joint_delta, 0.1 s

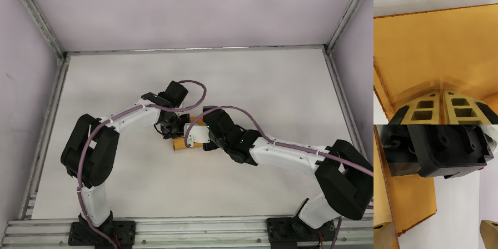R joints 49 89 50 -2 17 -58, 315 -26 119, 70 33 -64, 68 -2 73, 78. L joints -33 109 75 -40 14 -39, 314 45 53, 8 -35 -93, 4 -93 36, 0. Camera -141 21 943, 49 2 -87, -1 -100 -3

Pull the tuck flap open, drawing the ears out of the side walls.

R515508472487490508494 L498520501494511507500
